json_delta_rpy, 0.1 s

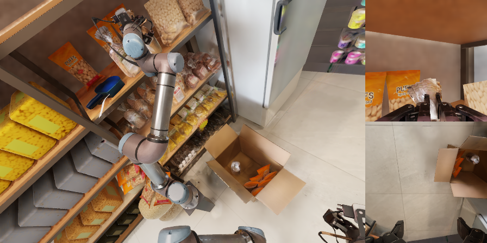R 369 -317 1105, 48 -1 -88, -1 100 -2, 88. L 499 766 1569, 50 87 0, 87 -50 0, 12. Camera 165 -101 1802, 18 60 -78, 67 -65 -35

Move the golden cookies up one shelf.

{"right": {"grip": 0.95}, "left": {"grip": 0.18}}
